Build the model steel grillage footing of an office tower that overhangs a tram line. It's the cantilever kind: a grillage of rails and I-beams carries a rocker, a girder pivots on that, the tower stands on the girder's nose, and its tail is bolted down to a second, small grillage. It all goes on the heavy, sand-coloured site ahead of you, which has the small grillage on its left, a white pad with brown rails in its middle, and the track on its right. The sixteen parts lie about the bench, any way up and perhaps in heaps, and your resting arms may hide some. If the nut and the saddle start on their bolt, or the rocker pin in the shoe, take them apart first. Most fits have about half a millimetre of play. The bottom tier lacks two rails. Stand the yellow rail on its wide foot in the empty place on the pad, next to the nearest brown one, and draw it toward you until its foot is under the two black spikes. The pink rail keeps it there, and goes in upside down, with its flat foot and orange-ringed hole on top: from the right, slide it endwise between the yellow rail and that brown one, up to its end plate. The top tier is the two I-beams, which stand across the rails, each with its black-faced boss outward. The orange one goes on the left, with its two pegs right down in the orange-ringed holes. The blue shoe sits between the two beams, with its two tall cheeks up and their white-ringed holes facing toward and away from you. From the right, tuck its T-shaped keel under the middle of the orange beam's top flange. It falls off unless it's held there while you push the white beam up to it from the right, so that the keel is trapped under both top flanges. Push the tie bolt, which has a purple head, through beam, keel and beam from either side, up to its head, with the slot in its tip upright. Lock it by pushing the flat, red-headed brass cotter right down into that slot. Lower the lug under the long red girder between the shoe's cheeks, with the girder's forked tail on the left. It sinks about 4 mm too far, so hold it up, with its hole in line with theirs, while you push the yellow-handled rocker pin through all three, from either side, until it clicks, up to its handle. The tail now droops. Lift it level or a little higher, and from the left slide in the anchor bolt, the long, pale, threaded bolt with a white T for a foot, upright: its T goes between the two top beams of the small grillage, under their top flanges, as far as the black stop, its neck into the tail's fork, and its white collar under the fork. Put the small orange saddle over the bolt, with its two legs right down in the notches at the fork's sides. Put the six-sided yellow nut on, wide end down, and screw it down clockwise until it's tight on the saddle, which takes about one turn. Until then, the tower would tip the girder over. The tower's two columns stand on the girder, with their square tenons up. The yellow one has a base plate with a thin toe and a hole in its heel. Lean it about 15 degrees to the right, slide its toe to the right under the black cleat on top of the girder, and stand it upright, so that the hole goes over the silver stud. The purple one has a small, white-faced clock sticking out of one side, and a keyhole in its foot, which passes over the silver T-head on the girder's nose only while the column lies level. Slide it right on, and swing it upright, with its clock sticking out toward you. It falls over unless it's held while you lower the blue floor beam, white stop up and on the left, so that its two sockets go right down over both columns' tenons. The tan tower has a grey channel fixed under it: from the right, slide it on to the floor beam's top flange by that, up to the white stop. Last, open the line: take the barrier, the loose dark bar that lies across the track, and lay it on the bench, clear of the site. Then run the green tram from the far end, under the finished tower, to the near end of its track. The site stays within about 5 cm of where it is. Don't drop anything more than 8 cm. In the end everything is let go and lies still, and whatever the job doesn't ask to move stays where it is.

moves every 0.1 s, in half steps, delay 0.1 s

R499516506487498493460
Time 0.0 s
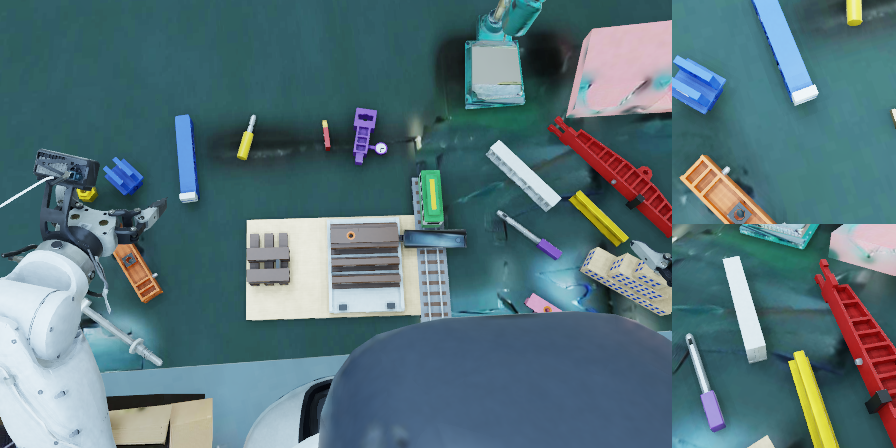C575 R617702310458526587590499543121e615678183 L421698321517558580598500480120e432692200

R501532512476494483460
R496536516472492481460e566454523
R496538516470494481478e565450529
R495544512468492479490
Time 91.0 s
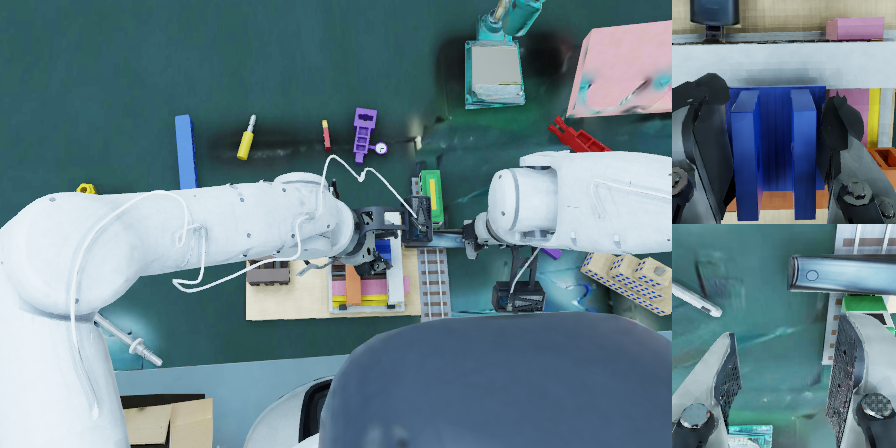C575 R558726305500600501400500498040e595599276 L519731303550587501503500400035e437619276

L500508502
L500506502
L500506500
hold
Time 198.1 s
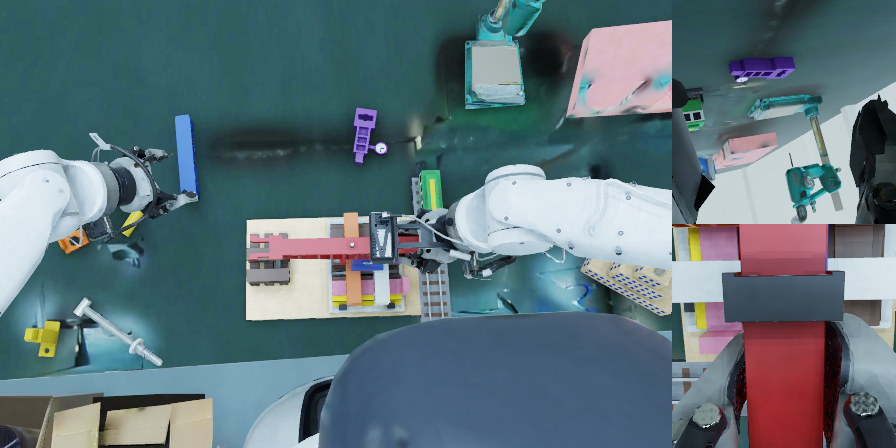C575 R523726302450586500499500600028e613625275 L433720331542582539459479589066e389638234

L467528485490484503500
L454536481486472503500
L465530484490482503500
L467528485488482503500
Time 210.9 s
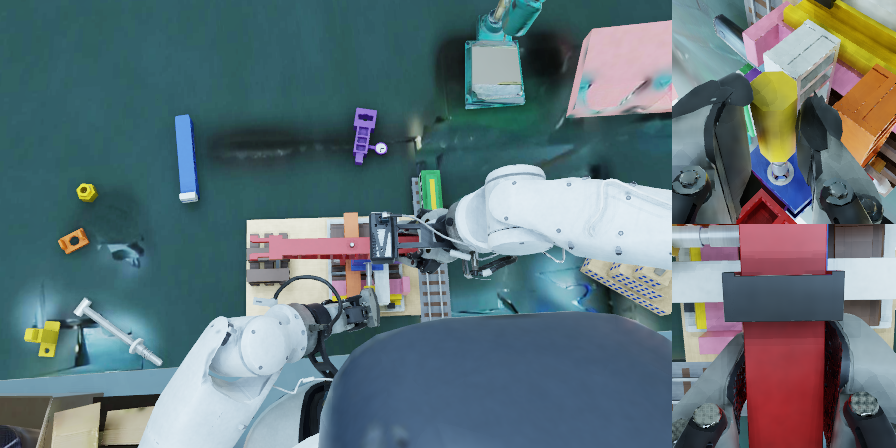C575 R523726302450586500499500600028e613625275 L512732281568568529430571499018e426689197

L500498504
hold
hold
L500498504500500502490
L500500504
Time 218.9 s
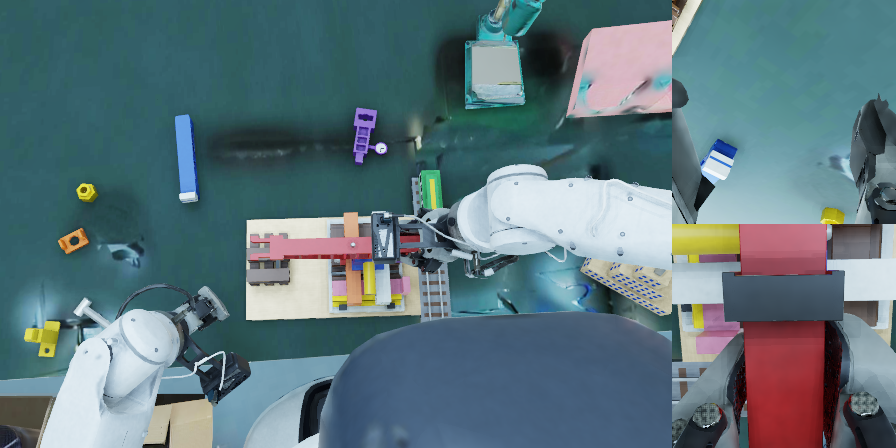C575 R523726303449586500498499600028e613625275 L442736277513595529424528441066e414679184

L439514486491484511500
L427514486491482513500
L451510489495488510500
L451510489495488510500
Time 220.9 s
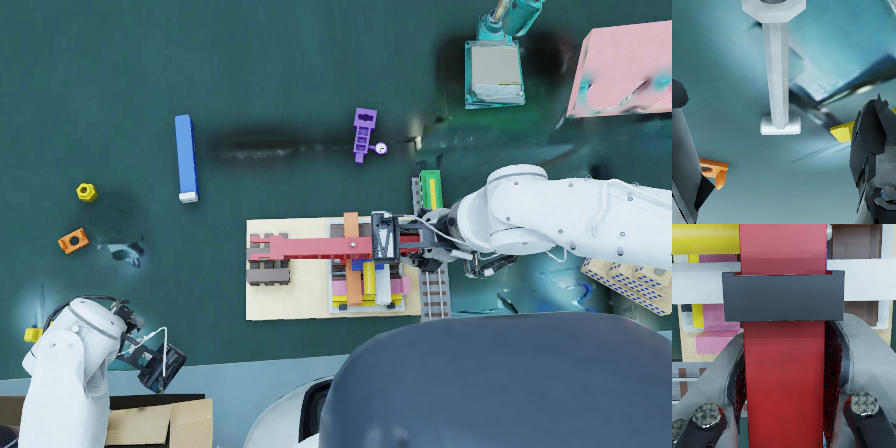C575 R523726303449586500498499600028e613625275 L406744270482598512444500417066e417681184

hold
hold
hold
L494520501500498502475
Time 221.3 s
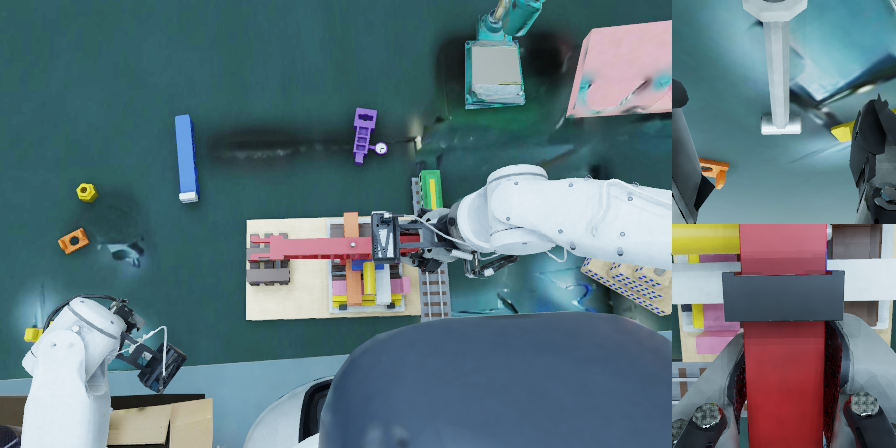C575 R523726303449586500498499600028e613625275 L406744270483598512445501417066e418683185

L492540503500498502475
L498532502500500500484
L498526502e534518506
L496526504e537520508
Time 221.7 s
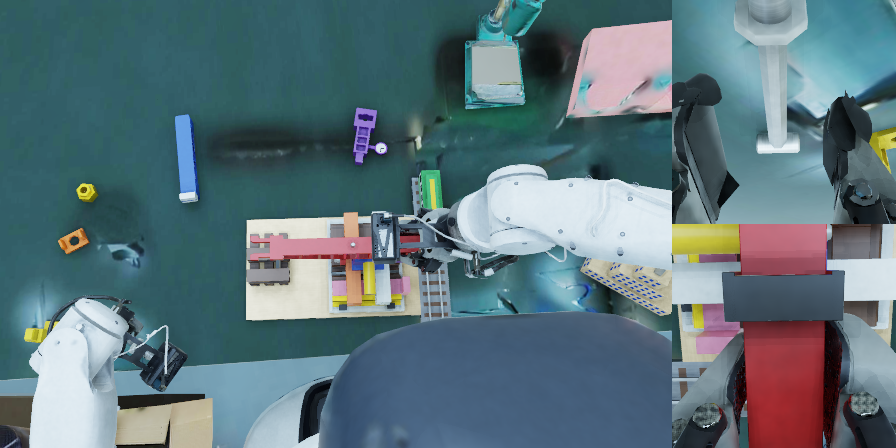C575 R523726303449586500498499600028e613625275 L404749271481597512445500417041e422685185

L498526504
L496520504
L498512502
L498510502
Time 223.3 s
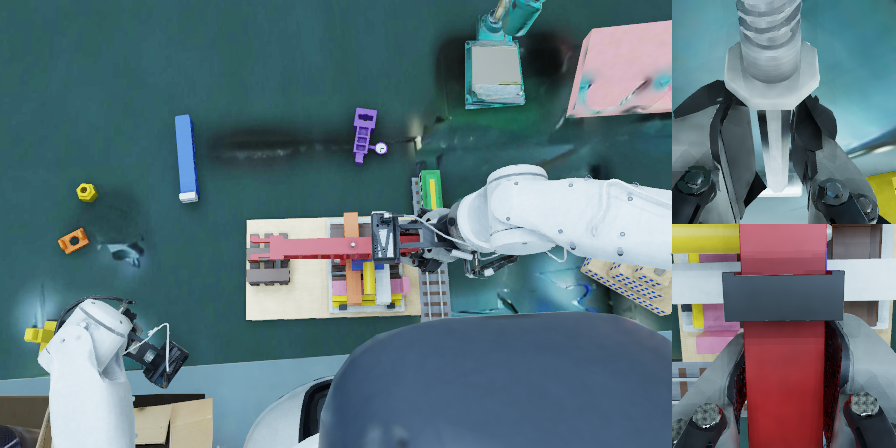C575 R523726303449586500498499600028e613625275 L403758272482598512445501417013e432689188

L500500500500500500488
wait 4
L500480500
L500460498
L479438506499504508490
L463426508499506512490
L446440516498510520490e446480512
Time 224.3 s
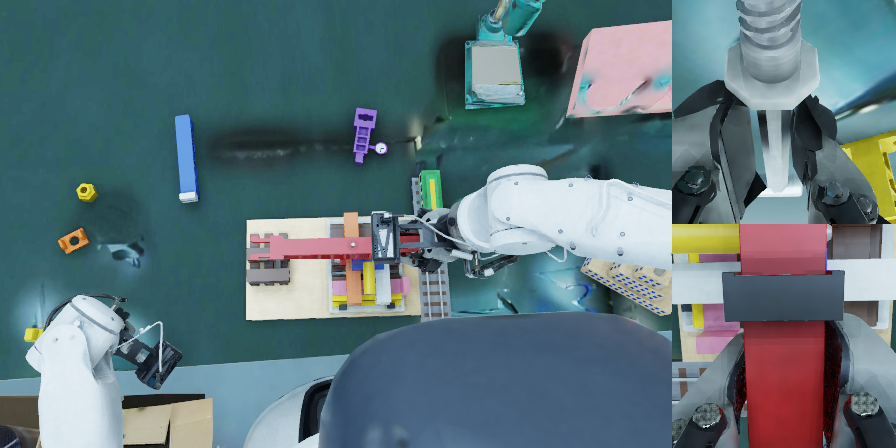C575 R523726303449586500498499600028e613625275 L401749272480597511444498417013e427688188

L433460521495512526490
L444476516495510524490
L444476518495510524490
L441474522495512526490
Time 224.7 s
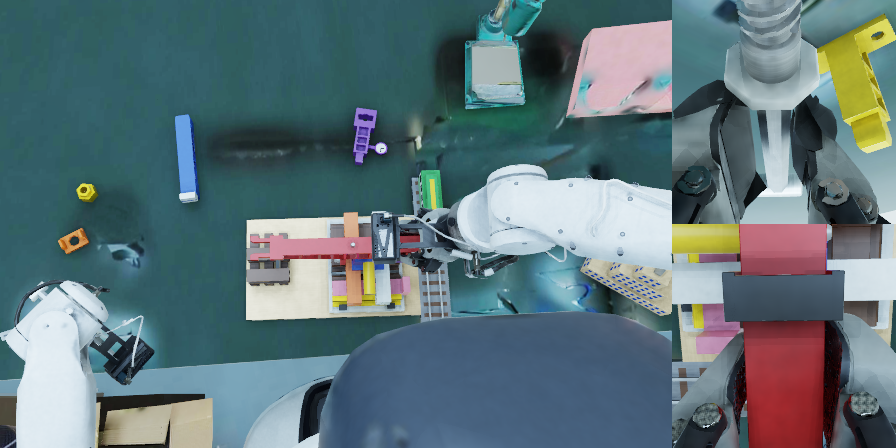C575 R523726303449586500498499600028e613625275 L389741275465593510439486422013e417684191

L445474522495510524490e494502519
L447474523495510524490e502506520
L447470527497512524490
L455472523498510522490
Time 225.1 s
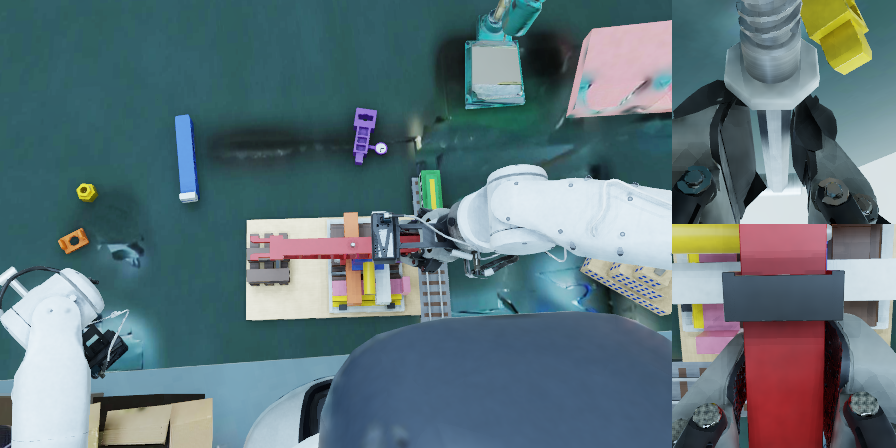C575 R523726303449586500498499600028e613625275 L377736279450586510437472427013e415683195

L453466527497510526490
L442456536496514534490e496500522
L441446542498516536490e500502522
L451450543499516532490
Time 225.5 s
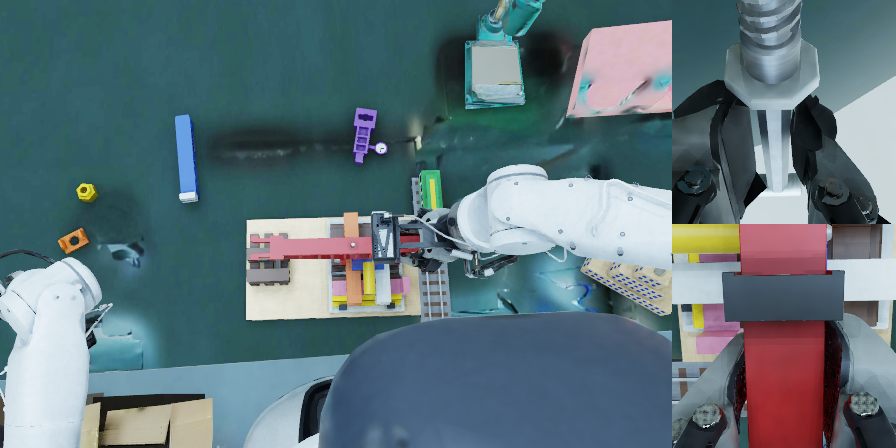C575 R523726303449586500498499600028e613625275 L364726286431571515439455435013e412682199

L455446544498516536490
L459442544500516538490
L469442547500516536490e500502518
L471438545500516534490e506504519
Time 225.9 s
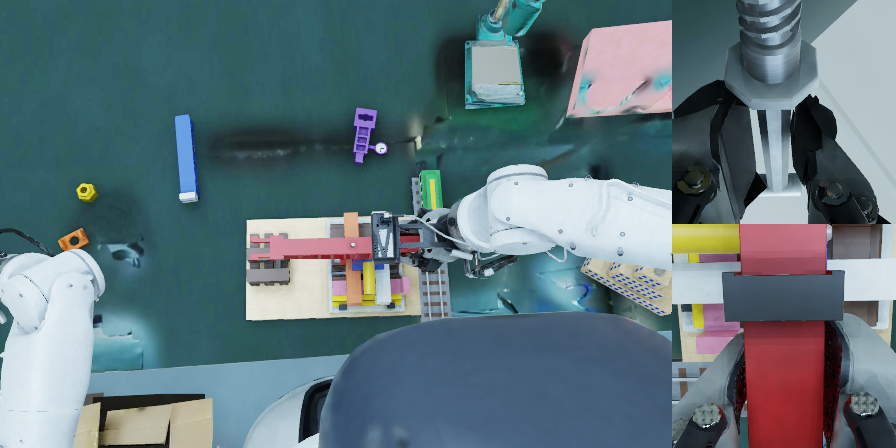C575 R523726303449586500498499600028e613625275 L355714296417550523447438442013e409680203

L481440546501514532490
L483438546500514536490
L491436549502516536490
L495436546502516534490e501502512
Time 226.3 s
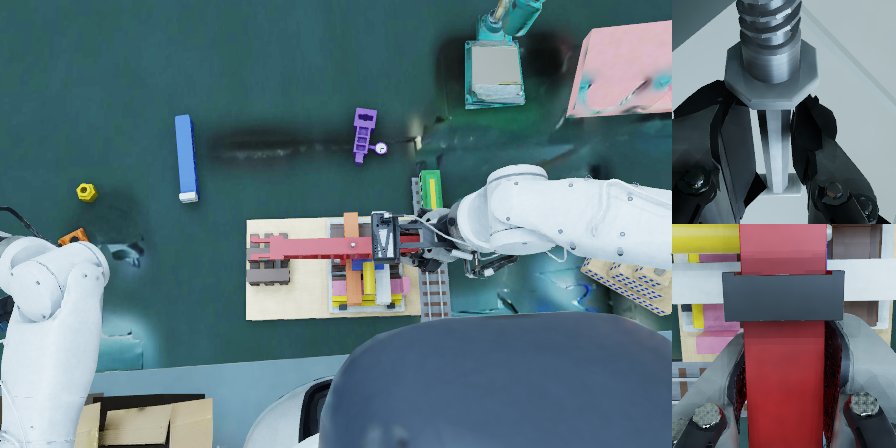C575 R523726303449586500498499600028e613625275 L351702304410531531456428446013e409680206

L501434544502516534490e505504511
L506438543504514535490
L514438544504516535490
L518436542502516534490
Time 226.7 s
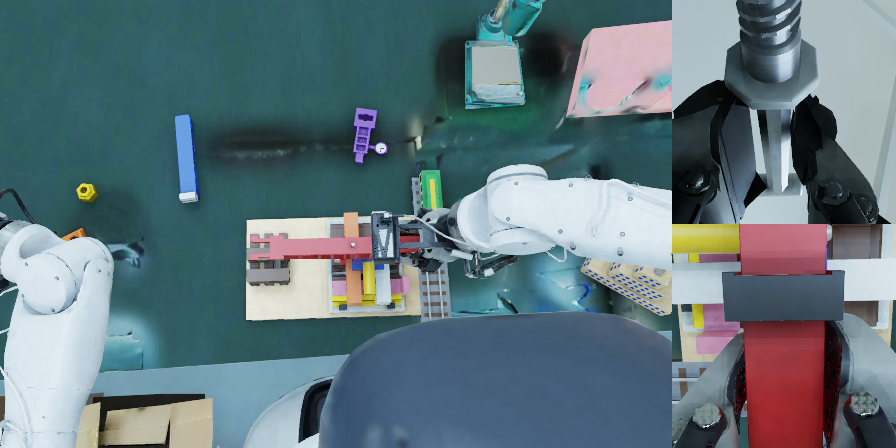C575 R523726303449586500498499600028e613625275 L352687314410503544472419449013e408680209

L524436541504516537490
L528438539504516537490
L534442536504514535490
L536442536504516535490e503502510
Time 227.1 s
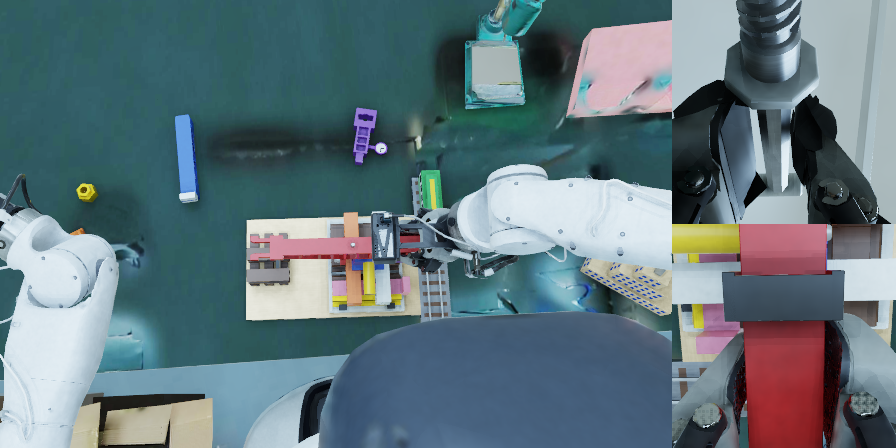C575 R523726303449586500498499600028e613625275 L358673322418478553489415448013e407678211

L543446535504516535490
L543450527506514535490
L549452527506516535490
L552454526504516535490
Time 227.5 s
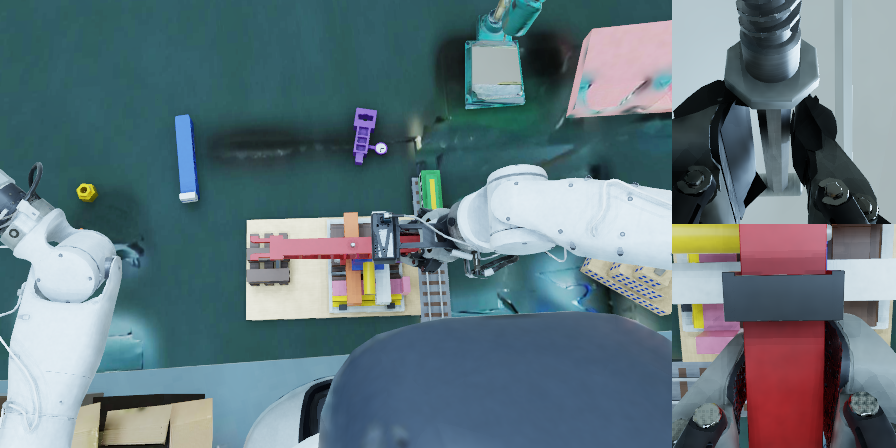C575 R523726303449586500498499600028e613625275 L366663328431459559503416445013e407678213

L556458524504516535490
L558460520504516535490e509506507
L533478512502510520490e512508503
L502496500
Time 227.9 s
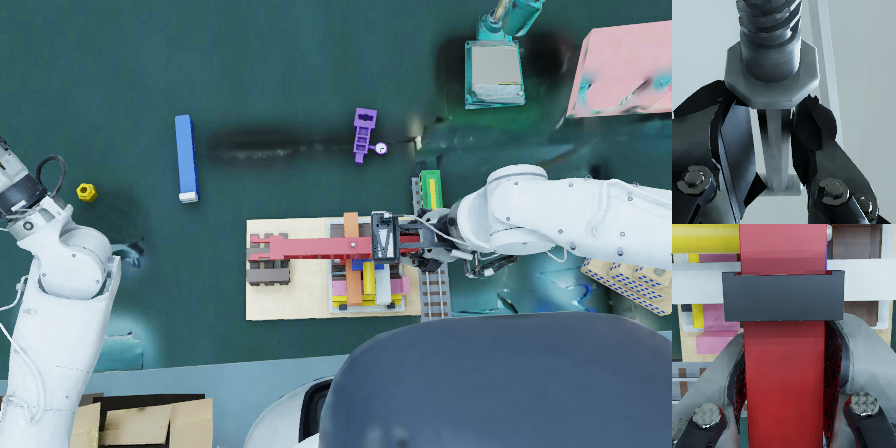C575 R523726303449586500498499600028e613625275 L377655333450442565517420442013e407678214

hold
hold
L528488505505506515490
L555476510507514529490
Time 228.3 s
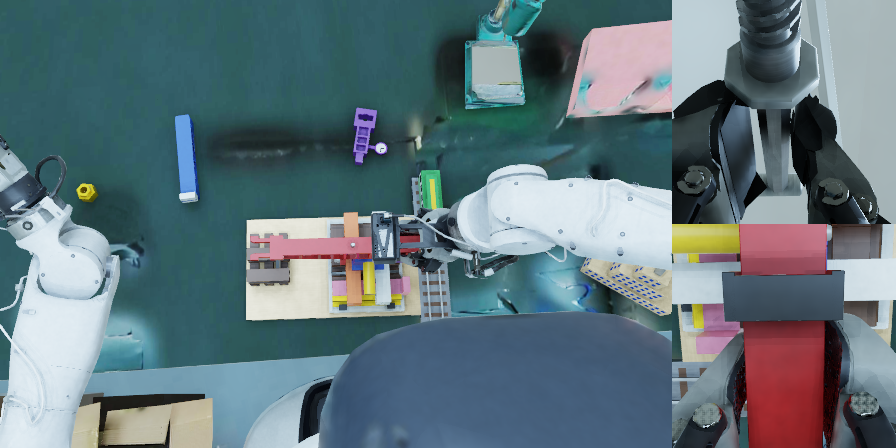C575 R523726303449586500498499600028e613625275 L378654333453440565519421441013e407678214

L565476513505516533490
L563478509504516535490
L566484507506516535490e509506507
L566488505506516535490e511508509
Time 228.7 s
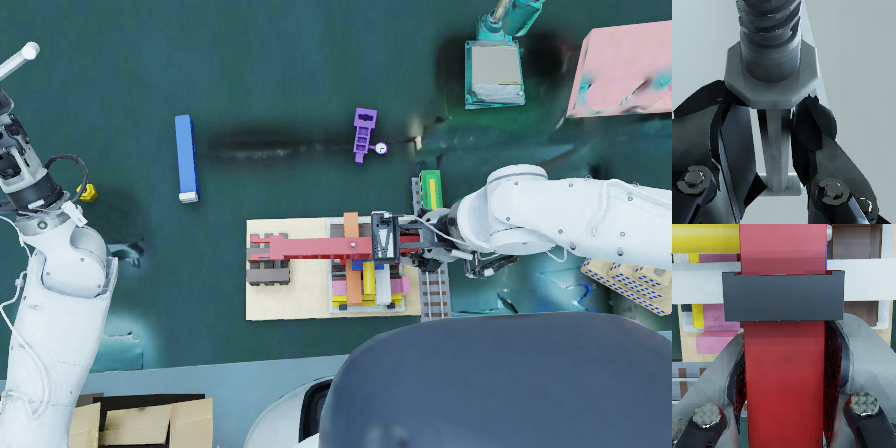C575 R523726303449586500498499600028e613625275 L392649335477428566530430435013e407677216

L562494501507514533490
L562496499505516533490
L565506497505516533490
L567510493506516535490
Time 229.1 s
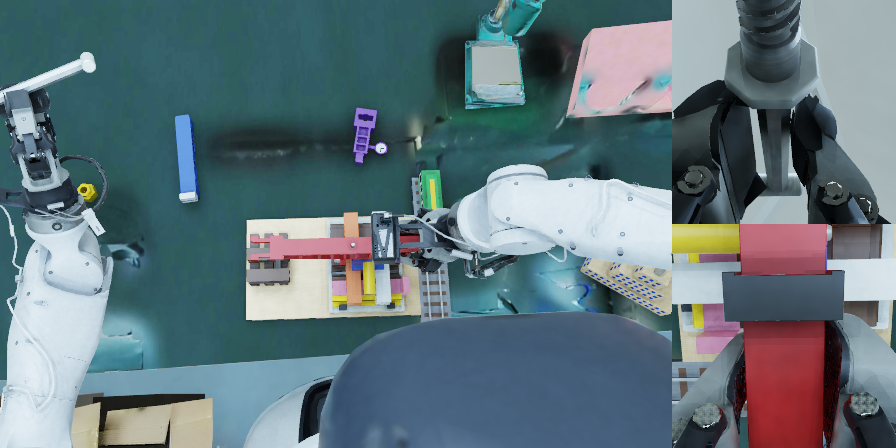C575 R523726303449586500498499600028e613625275 L407648334504423564538442428013e406676218

L563516491505516533490
L571522491504522539490
L574532488504522541490e462426552
L570536485504520541490
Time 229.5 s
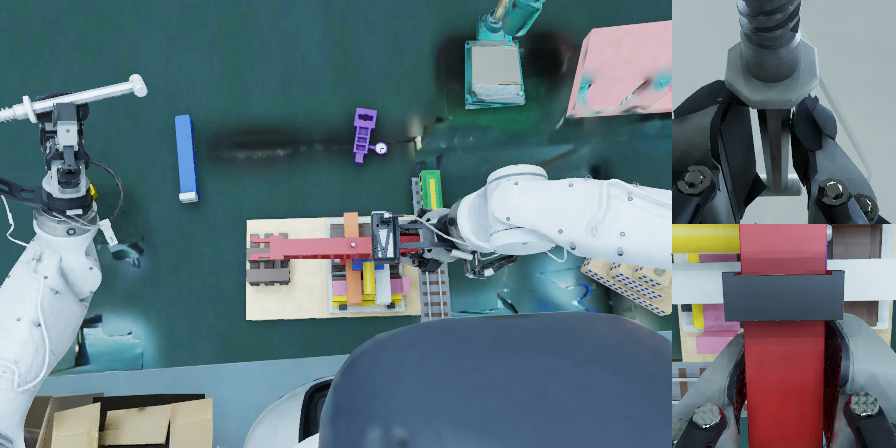C575 R523726303449586500498499600028e613625275 L422652331534425557542457420013e396662226

L560538484502518536490
L554540482502516534490
L527522491502508518490
L525526491502508518490
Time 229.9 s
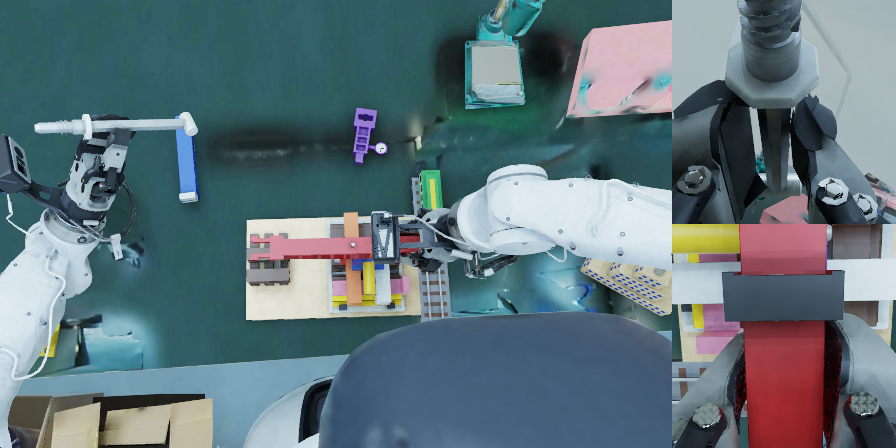C575 R523726303449586500498499600028e613625275 L433659328555435552542468415013e395658231

L542542480505516529490
L528530487502510518490
L523532488502508518490
L534548479503514528490
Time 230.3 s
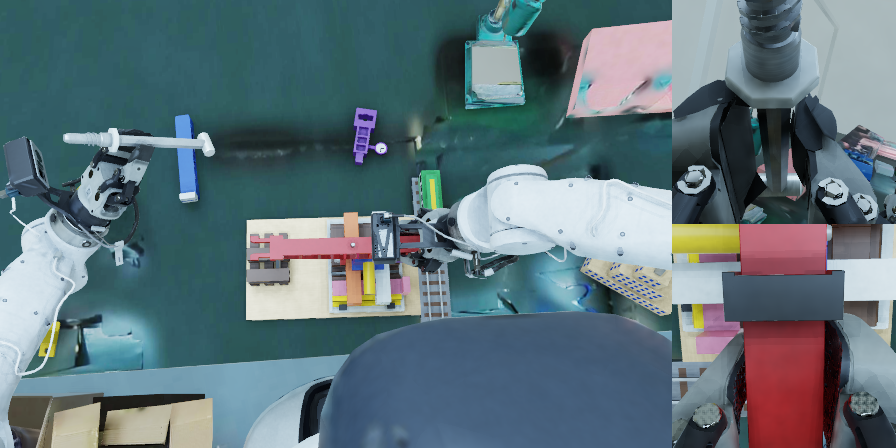C575 R523726303449586500498499600028e613625275 L439666325568443545539476411013e396658232

L524536486502510518490
L520534486502508518490
L528552479503512526490
L520540484502510520490
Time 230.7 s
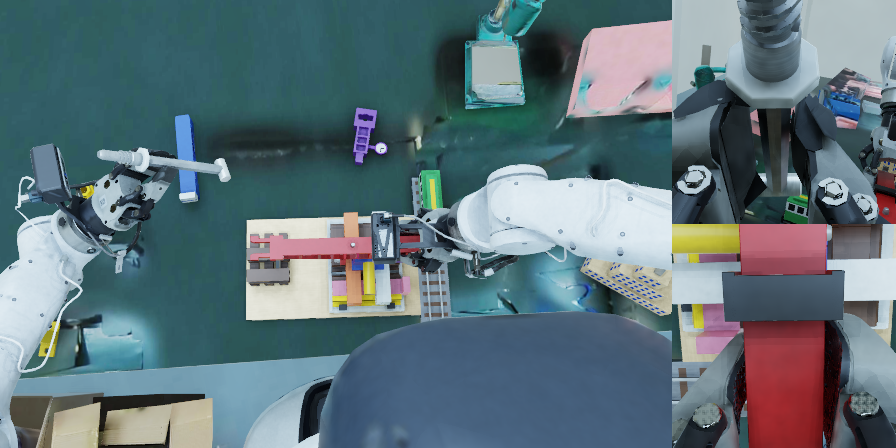C575 R523726303449586500498499600028e613625275 L446677320583458537534485407013e397658234

L516540486500510520490
L520554478501514526490
L516544484502510520490
L512544483502510518490
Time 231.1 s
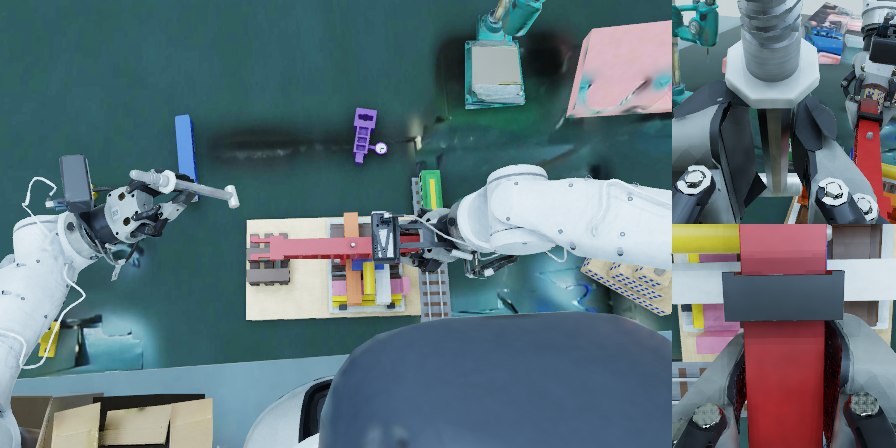C575 R523726303449586500498499600028e613625275 L449686317591470530529490405013e397658236

L512558477501512524490
L510548483500510520490
L508548483500510520490
L506560477501512526490
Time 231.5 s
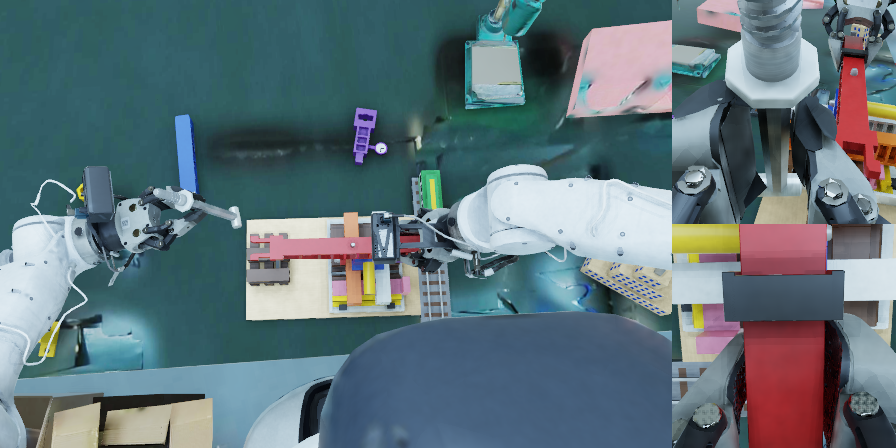C575 R523726303449586500498499600028e613625275 L451697312596485523522494403013e398658237

L506552481502512522490
L502550480500512520490
L500560478499512524490
L498552480500510522490e504488517
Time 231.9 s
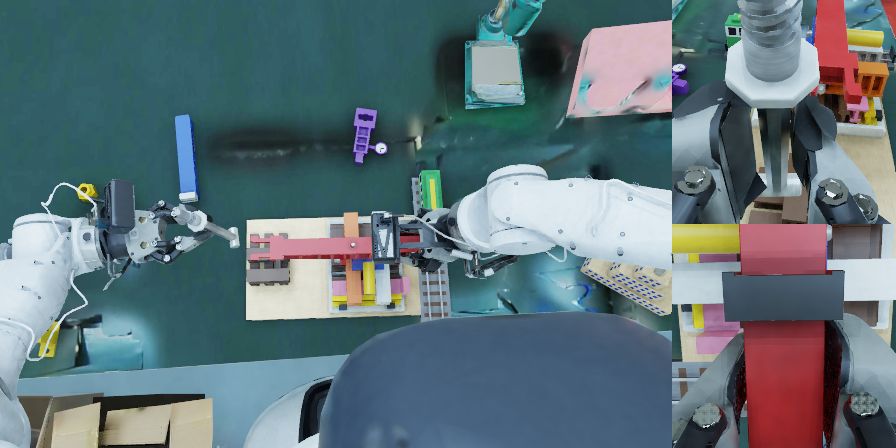C575 R523726303449586500498499600028e613625275 L452709308599503514514497401013e400658239

L500548482500510520490e504486519
L498552478499512524490
L500548480500510520490
L501526488499508512490
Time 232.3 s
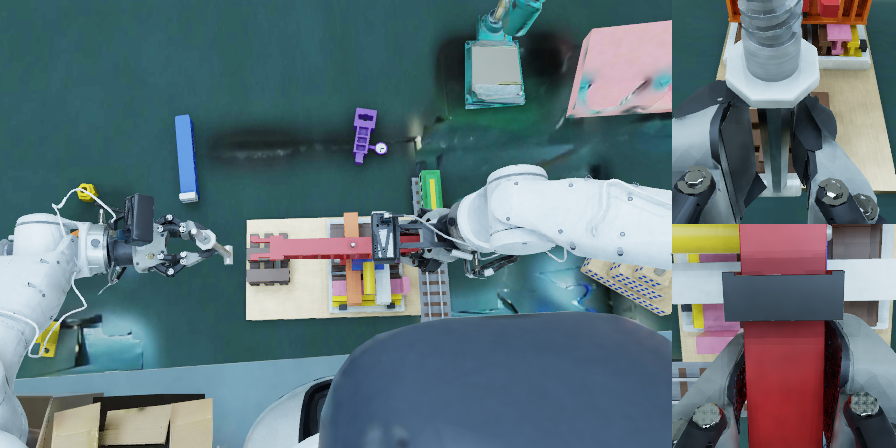C575 R523726303449586500498499600028e613625275 L452721303598520506507499400013e400657242

L511520493499504508490
L516516498500502504490
L521512494500504502490
L517514496
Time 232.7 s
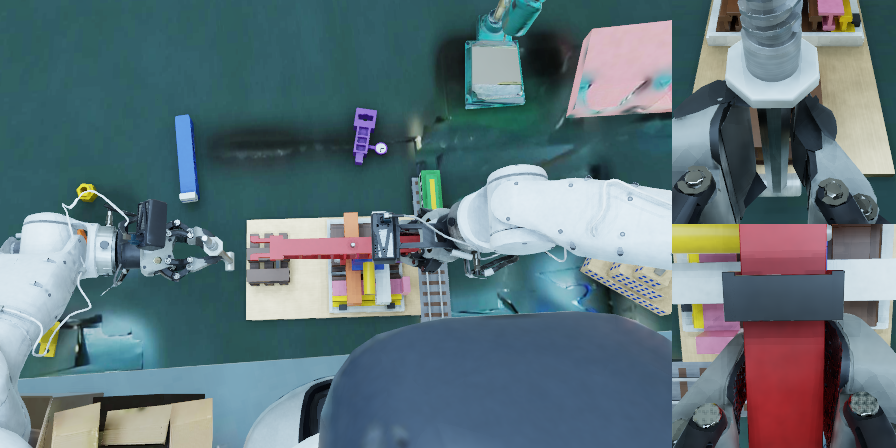C575 R523726303449586500498499600028e613625275 L454725302597524504504498400013e401657243

L515510495
L513510495500502502490e501490510
L512508497e499488510
L513510493500504504490
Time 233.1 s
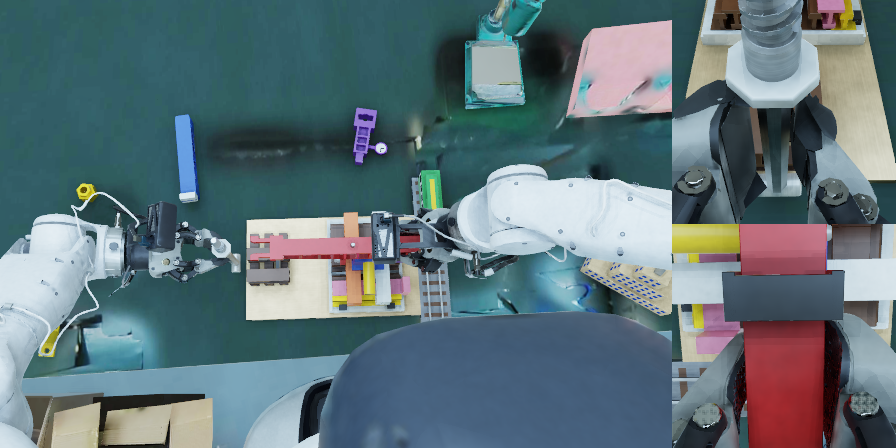C575 R523726303449586500498499600028e613625275 L456727302597525503504498400013e402657244

L513508495
L506502499
hold
hold
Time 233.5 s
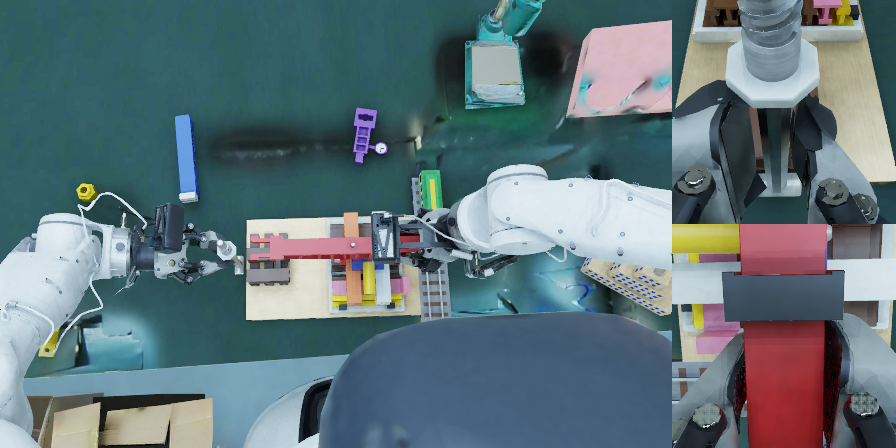C575 R523726303449586500498499600028e613625275 L457728301596527502503498400013e402657244

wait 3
R498500500 L502500498
L504500498
L504500498
L504500498
hold
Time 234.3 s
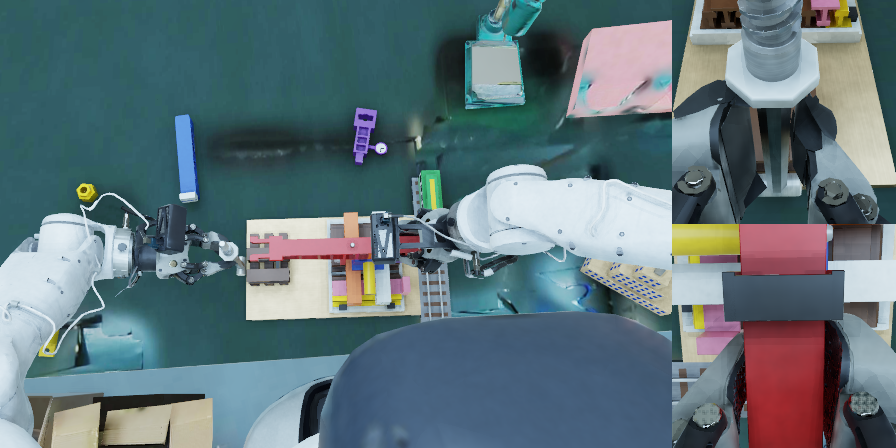C575 R523726302449586500498499600028e613625275 L458728301596526502503498400013e402657244

hold
L502498502
L506498503
L506498503
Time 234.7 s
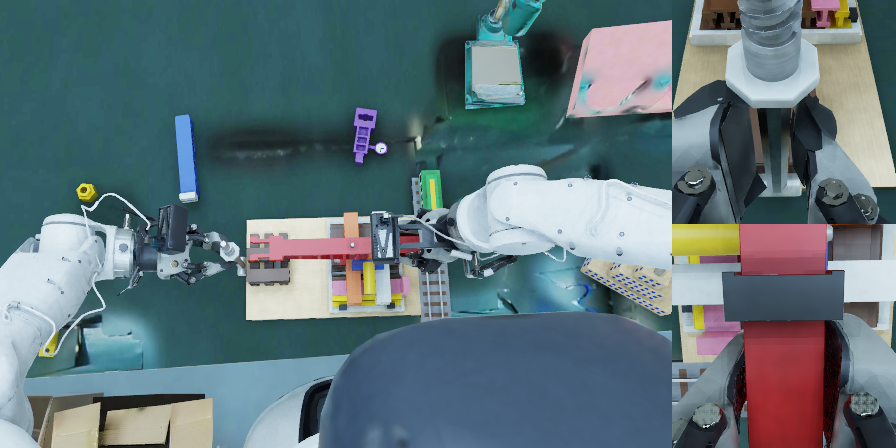C575 R523726302449586500498499600028e613625275 L459728301596526502503498400013e402657244

L504498502e501490510
L504500498e499488508
L504500496
L506498499
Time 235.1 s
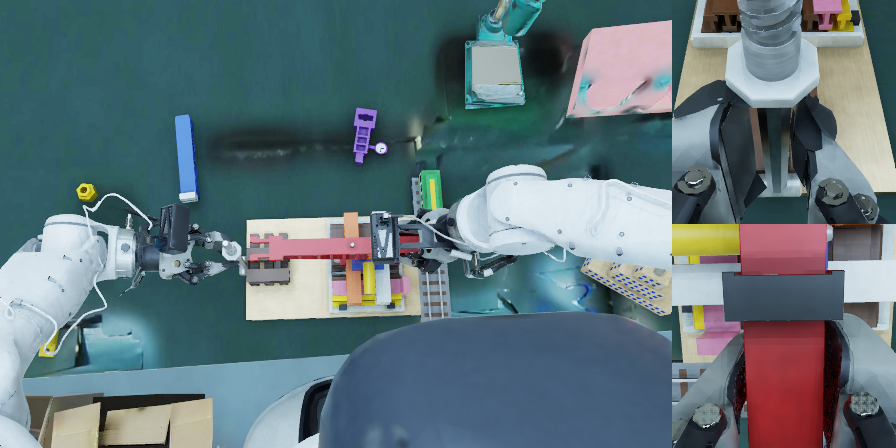C575 R523726302449586500498499600028e613625275 L460728301596526502503498400013e402656245

L506498501
L508498501
L510498501
L508498501
